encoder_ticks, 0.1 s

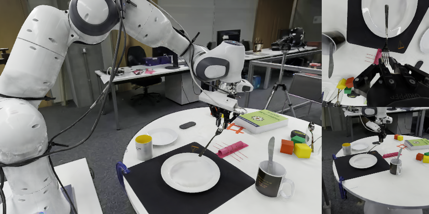R joints 16 32 -23 -96 26 127 -39, 690 -24 189, 8 14 -99, -31 94 11, 23. Camera 126 -581 577, 42 83 -37, 89 -46 -4
2225,2412,1782,953,2348,3494,1607,23

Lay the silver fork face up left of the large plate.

2287,2424,1761,956,2290,3455,1747,0
